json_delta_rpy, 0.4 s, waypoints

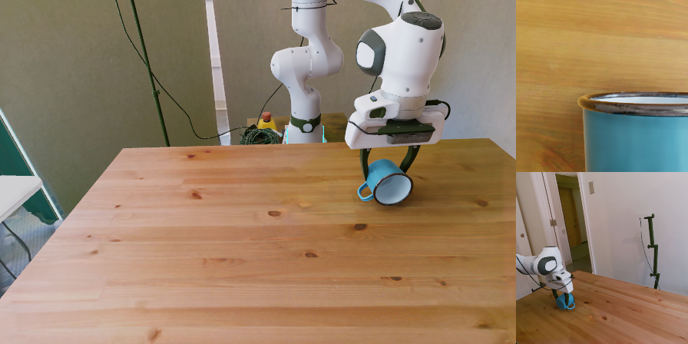R 506 110 55, -4 -1 -100, 3 -100 0, 81. Camera 1097 -179 480, -83 -1 -56, 2 100 -5

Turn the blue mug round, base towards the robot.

{"arm": {"position": {"x": 3.0, "y": 1.6, "z": -10.0}, "rotation": {"roll": 0.3, "pitch": -1.7, "yaw": -1.4}, "grip": 0.83}}
